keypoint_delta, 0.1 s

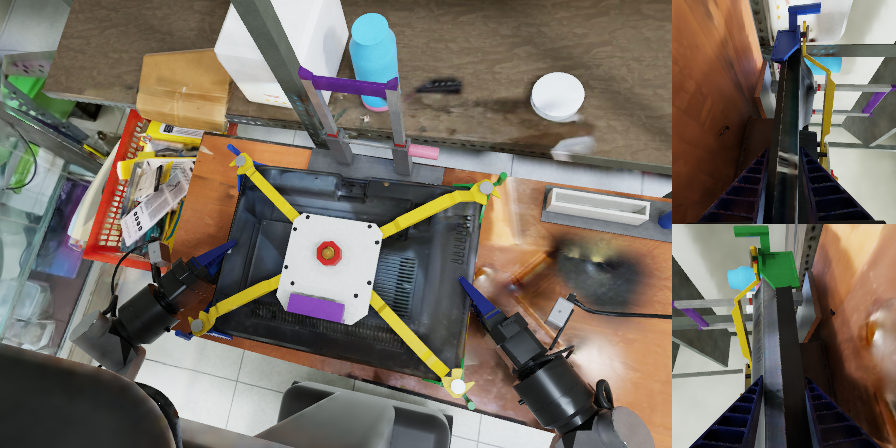R 60 773 94, -51 8 86, 5 100 -7, 40. L -350 778 176, 72 11 68, 8 -99 8, 32. Camera 854, -19 95 25, 98 20 0

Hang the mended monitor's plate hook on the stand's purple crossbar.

R500480500501541497497461502 L500480499497533499502470503
